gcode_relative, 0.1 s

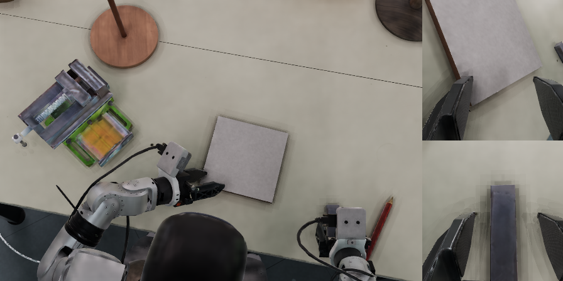R 214 -224 25, 67 16 -72, 22 -98 0, 57. L 233 30 38, 48 -70 -53, -37 -71 59, 55. Camera 2 -30 1117, 28 7 -96, 25 -97 0

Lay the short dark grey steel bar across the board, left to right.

T1 G91 G1 X-0.6 Y0.3 Z-0.6 A-0.2 B-0.2 C0.0 S16.9
T2 G91 G1 X-0.5 Y0.0 Z-0.2 A0.1 B0.1 C-0.3 S55.9
